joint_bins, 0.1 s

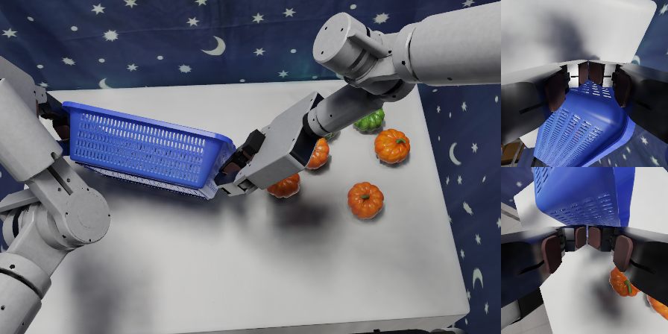R joints 30 102 114 82 -144 -28 110, 422 55 144, 5 56 -83, 85 -46 -26, 14. L joints 23 108 62 85 -148 131 -71, 520 365 158, 17 -16 -97, 98 7 16, 13. Camera 66 21 1018, 40 -3 -92, -7 -100 0

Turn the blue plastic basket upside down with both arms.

125 127 127 118 125 109 140 33 117 125 130 107 132 134 123 32
